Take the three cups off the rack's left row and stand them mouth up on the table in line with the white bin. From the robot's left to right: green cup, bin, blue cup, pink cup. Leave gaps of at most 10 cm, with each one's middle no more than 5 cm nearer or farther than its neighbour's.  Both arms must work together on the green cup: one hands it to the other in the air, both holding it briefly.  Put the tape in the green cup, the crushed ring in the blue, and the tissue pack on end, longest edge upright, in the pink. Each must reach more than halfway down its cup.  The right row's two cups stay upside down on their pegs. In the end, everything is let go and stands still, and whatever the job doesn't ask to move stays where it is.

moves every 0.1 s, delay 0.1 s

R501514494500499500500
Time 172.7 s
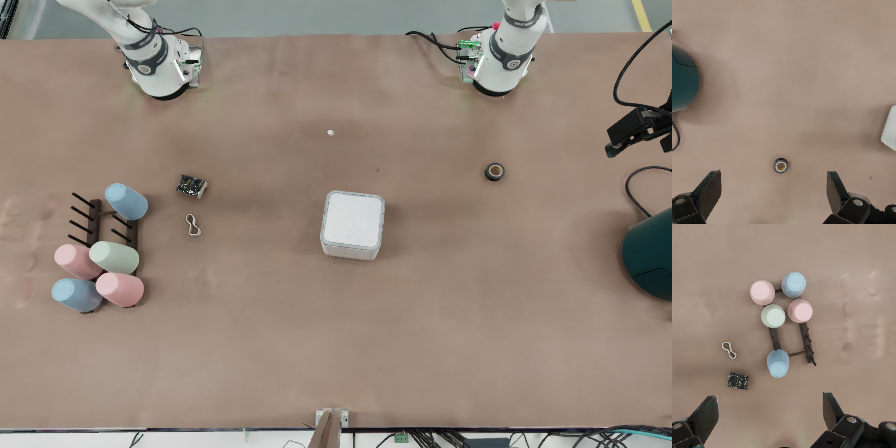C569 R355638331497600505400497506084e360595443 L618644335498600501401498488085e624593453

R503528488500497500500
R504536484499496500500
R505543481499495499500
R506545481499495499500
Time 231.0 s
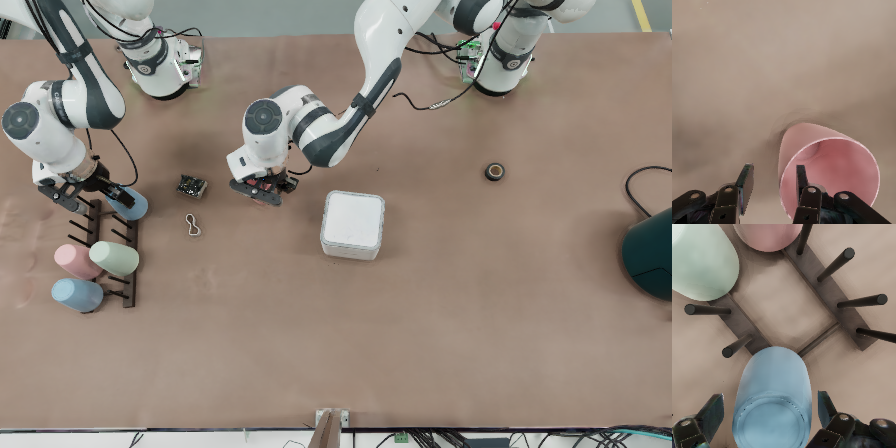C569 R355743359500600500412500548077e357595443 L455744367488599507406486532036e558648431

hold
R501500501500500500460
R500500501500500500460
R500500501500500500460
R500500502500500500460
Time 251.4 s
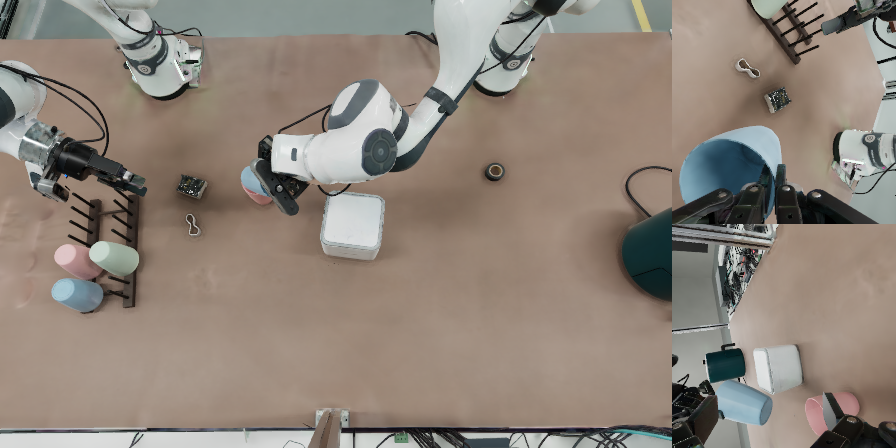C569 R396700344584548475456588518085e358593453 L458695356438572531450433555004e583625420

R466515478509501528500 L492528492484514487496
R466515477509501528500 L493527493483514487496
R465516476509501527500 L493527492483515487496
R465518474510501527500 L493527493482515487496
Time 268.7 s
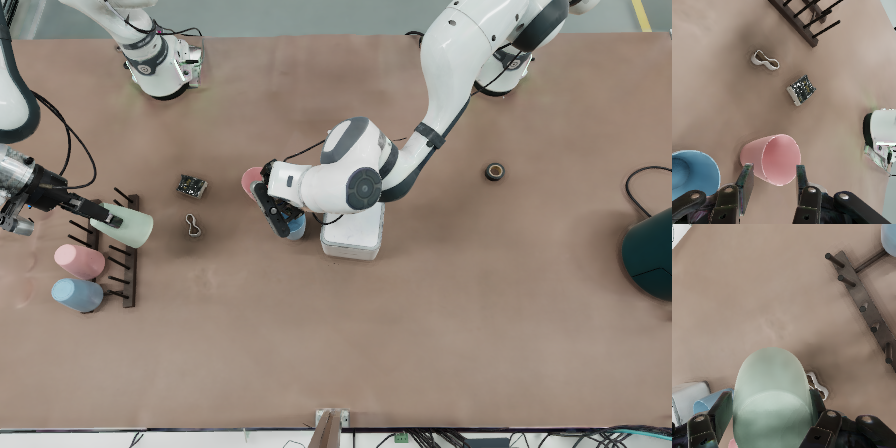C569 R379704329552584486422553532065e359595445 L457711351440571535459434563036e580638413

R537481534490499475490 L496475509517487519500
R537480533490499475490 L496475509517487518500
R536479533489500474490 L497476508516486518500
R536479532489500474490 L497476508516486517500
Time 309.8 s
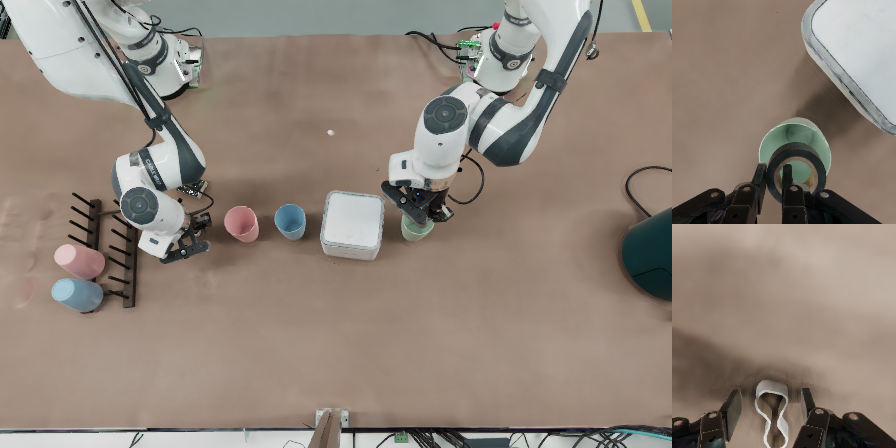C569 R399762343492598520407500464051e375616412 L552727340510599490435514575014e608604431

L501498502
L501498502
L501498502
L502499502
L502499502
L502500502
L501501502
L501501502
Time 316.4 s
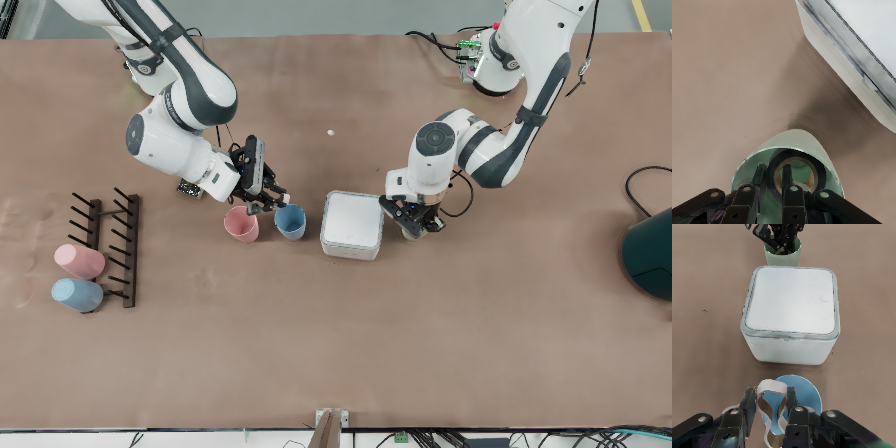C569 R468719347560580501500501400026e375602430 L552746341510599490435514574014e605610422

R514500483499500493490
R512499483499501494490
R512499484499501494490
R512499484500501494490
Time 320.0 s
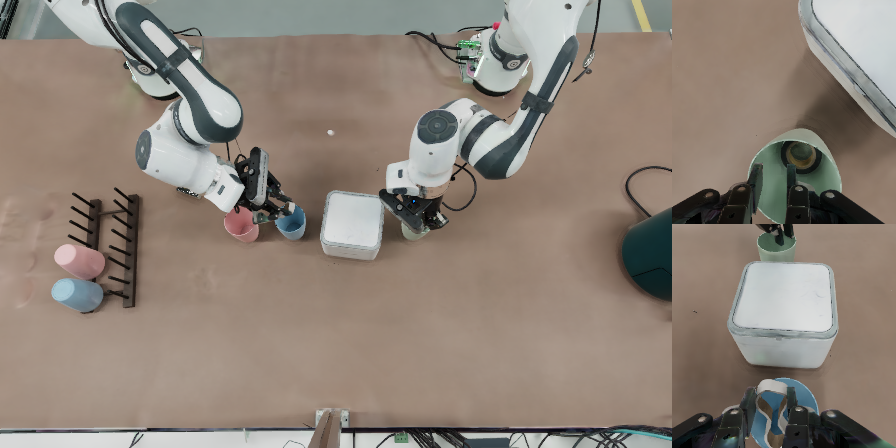C569 R470728345563578500499501400026e376607423 L552738339510599486435517574020e607607427

R508540492499499497490 L501466507504500501500
R509534492499499497490 L501460506504500501500
R511527491499499497490 L500460506504500501500
R512520490498499496490 L499462505504500500500
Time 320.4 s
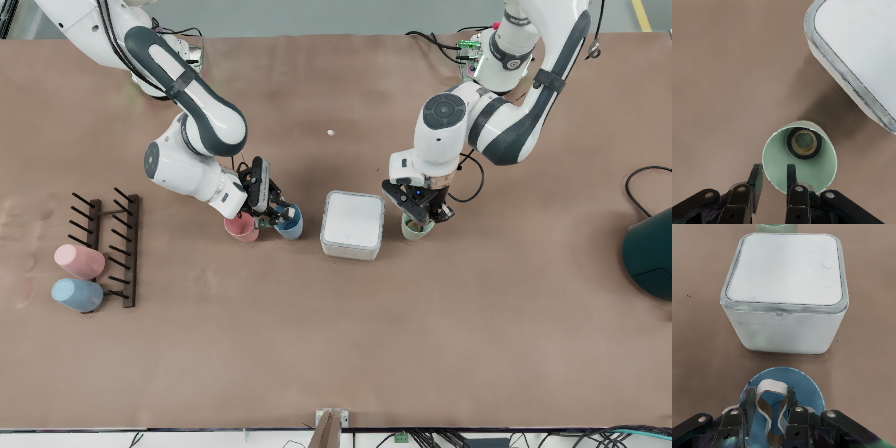C569 R468739346562579501499502400026e376611418 L553725340510599486435517574020e609602433

R513514490498499496490 L498473504503500500500
R512510491498499496490 L496477503503500501500
R512508491499499497490 L495481502504500501500
R511507491499499497490 L495483502504500502500
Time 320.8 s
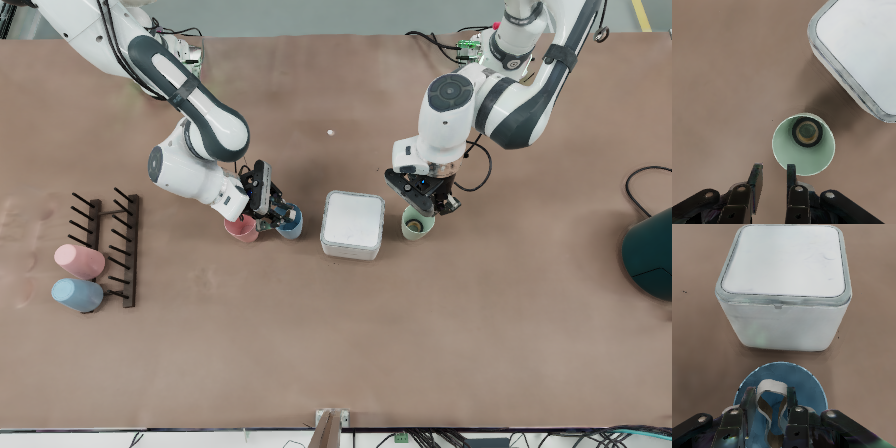C569 R469740346562578500499501400026e377613416 L553717341511598485435518574020e610600437

R511507491499499497490 L495484501504500502500
R511508492499499497490 L495485501504500502500
R509508493499499497490 L496486501504500501500
R506508495 L495487501504500501500
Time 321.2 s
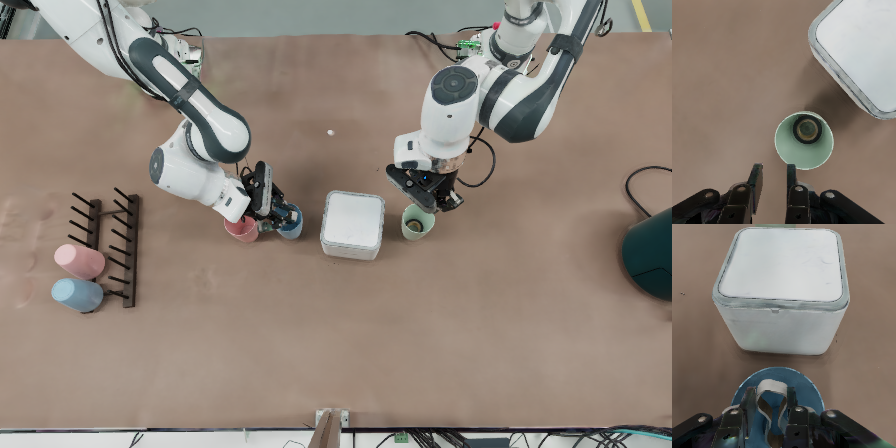C569 R470741344563578500499501400026e377614415 L553713341511598486435518574020e611599439

R503506496 L494487501504500501500
R500502498 L494488501504500502500
R498498499 L494490501504500502500
R498496501 L495493501504500502500
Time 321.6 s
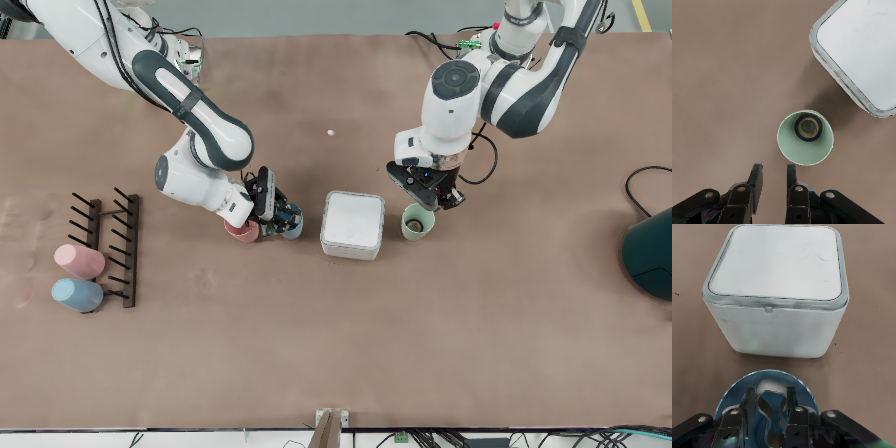C569 R472743343565576500500500400026e377617412 L553710341511598486435518574020e611598440

R498496502 L495496501504500501500
R499497503 L494497502504500501500
R499498503 L494498501504500502500
R498498503 L494498500503500502500
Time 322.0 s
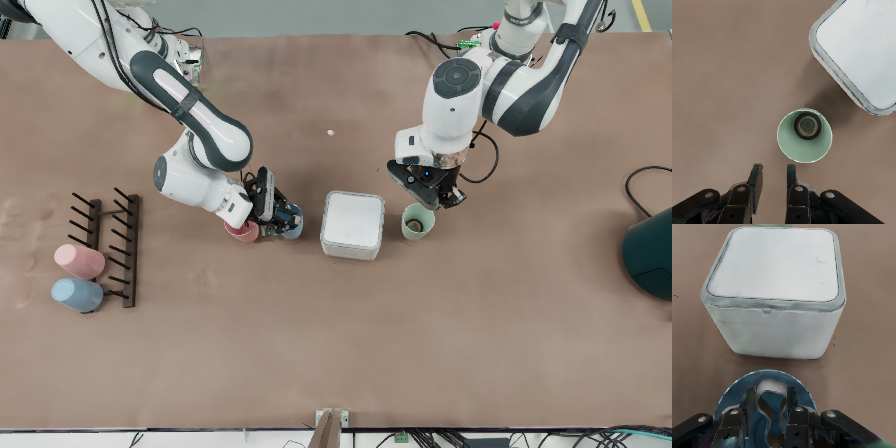C569 R472743343565576500499500400026e376617411 L553709341511599487435517574020e611598441

R498498503 L496500498
R498498503 L498502498
R498498503 L498503498
R498498503 L498504499
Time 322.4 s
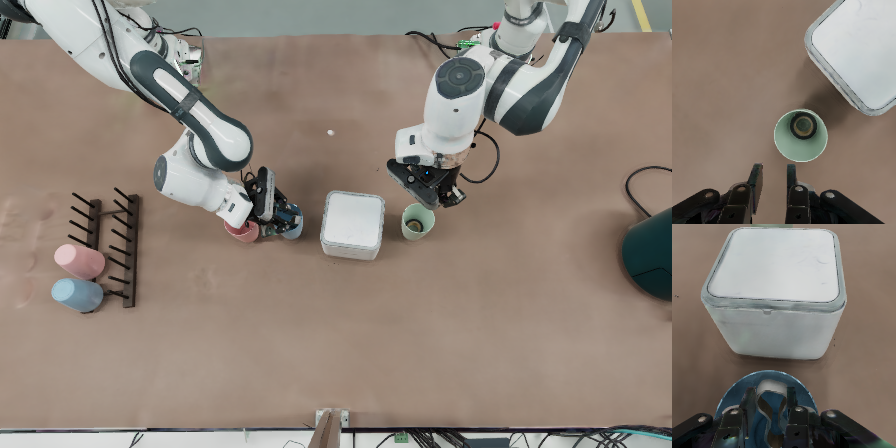C569 R472743343565576500499500400026e376617412 L553708341510599488435515574020e611598441

R498498503 L498504499
R498499503 L498503499
R498499503 L499502498
R498500503 L499500499
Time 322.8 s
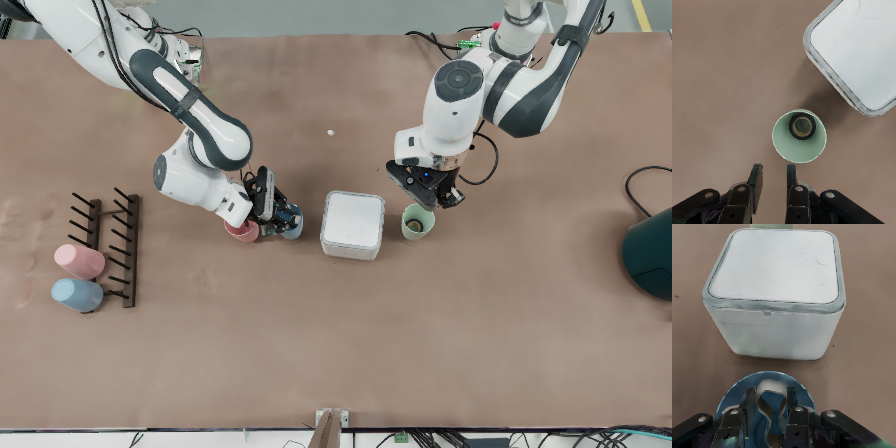C569 R472742343565576500499500400026e376617412 L552709341510599489435515575020e611599440

R498501502
R499501501
hold
hold
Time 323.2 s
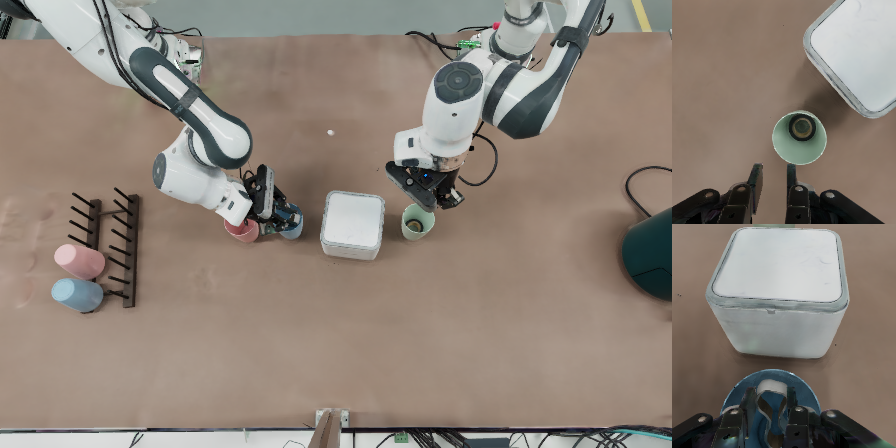C569 R471742344565576500500500400026e376616412 L552709341509599489435514574020e611599440

hold
R500500499500500500514 L500500500500500500540
R500500499500500500507 L501500500500500500540
R500499499500500500507 L501500500500500500540
R500498499 L501500500500500500540
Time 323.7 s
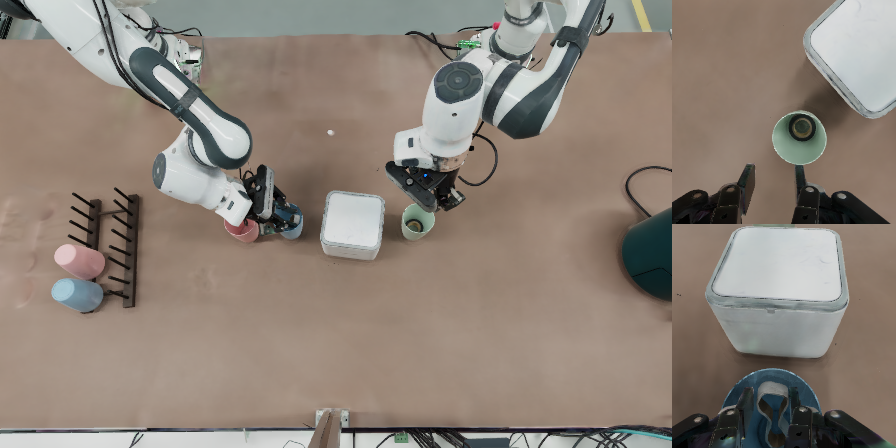C569 R471742344565576500500500400033e376616413 L552709341509599489435514574040e611599440

R501483500 L501500500500500500538
R501468500 L501500500500500500526
R501457501 L500500500500500500514
R491452506501501503500 L500500500
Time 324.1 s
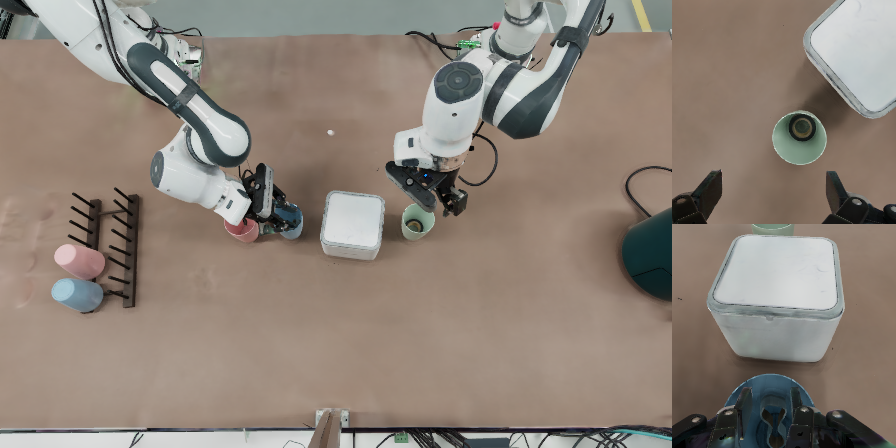C569 R472738343565576499500499400033e376614415 L552709341509599489435514574084e611599440

R482454511502502507500
R479468513502501508500
R470481518503502512500
R462493522503503515500
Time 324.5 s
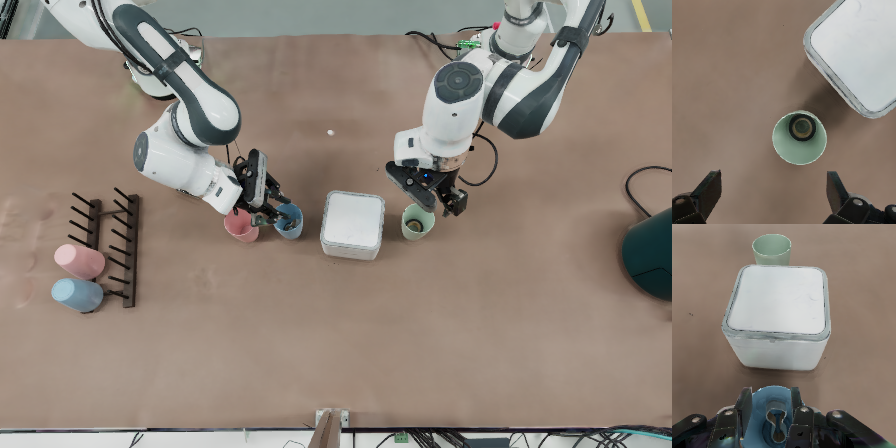C569 R469725344563578499498500400033e375606424 L552709341509599489435514574084e611599440

R457500523504504516500
R454502524503504517500
R452501524503504518500
R452501525503505518500
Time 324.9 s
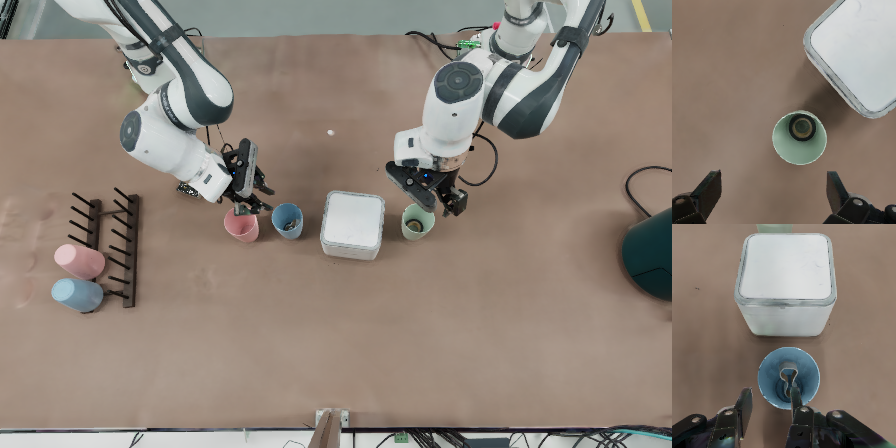C569 R457724349551586499494502400033e375601433 L552709341509599489435514574084e611599440

R452500525503505518500
R452500525503505518500
R452499524503504518500
R452499524503504519500
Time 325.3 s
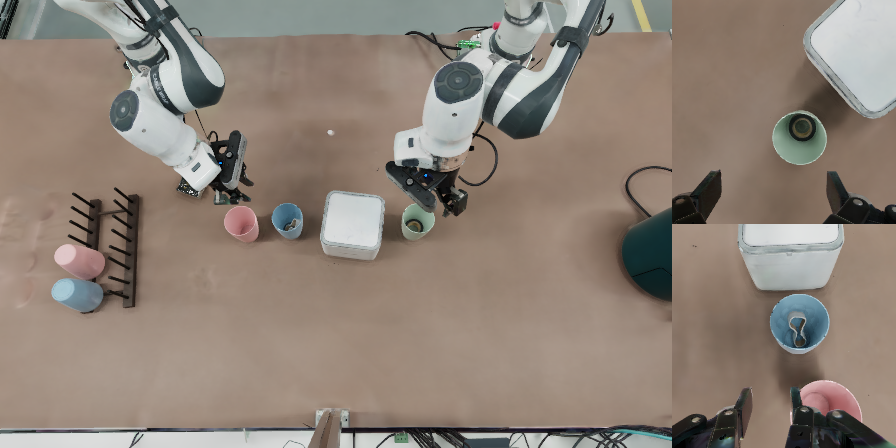C569 R443724355536593500488504401033e373597442 L552709341509599489435514574084e611599440

R452499523502504519500
R453499523502505519500
R453502523502505519500
R453504522502505519500
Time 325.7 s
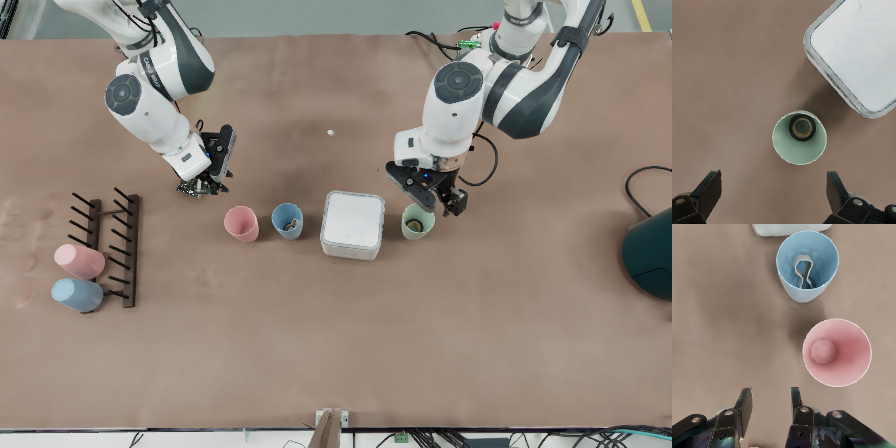C569 R427724362516599502482505402033e371594450 L552709341509599489435514574084e611599440

R455506519502504518500
R459514517501504518500
R461522514501504518500
R465526512501504518500
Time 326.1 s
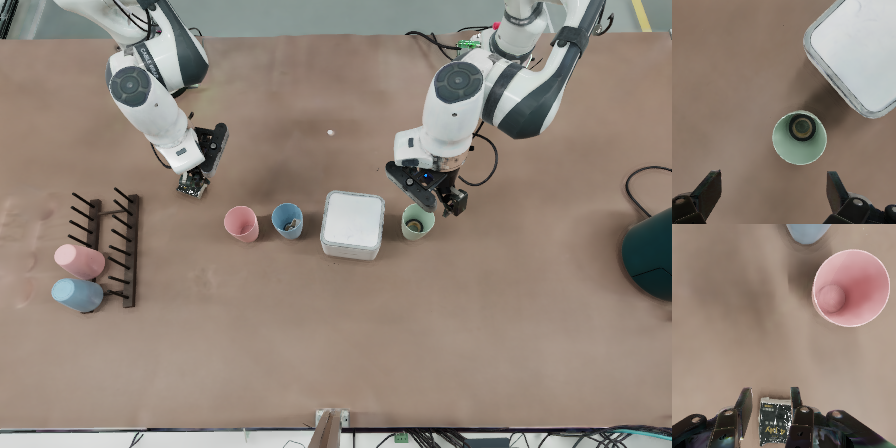C569 R416727368501600504477504403033e370593453 L552709341509599489435514574084e611599440

R476521507501503513500
R482521503501502511500
R486522499501501510500
R487523498501501509500
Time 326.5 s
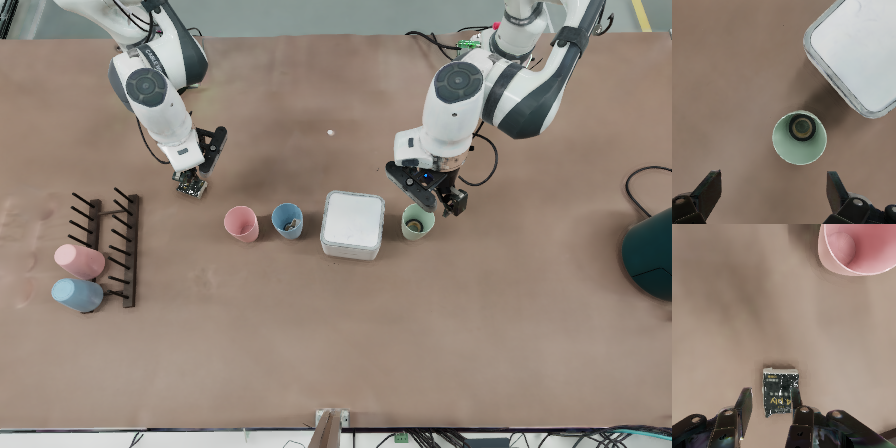C569 R408732373488599505473502404033e370593453 L552709341509599489435514574084e611599440

R490523497501501508500
R492522496501501507500
R494519495501500506500
R495517495501500505500
